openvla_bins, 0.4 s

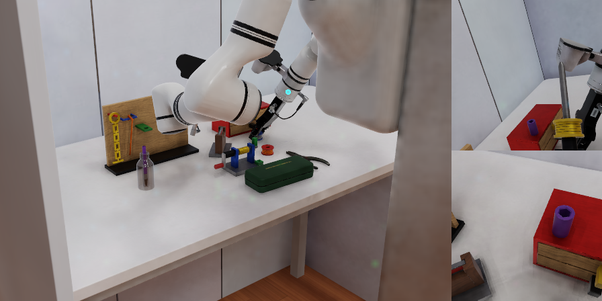R 85 -46 1562, -45 68 58, 52 -33 79, 32. L -8 -104 1370, 28 -10 96, 90 38 -22, 16. Camera 578, 0 -92 -39

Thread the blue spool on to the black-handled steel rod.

135 98 118 122 125 135 0 128 128 128 128 128 128 0
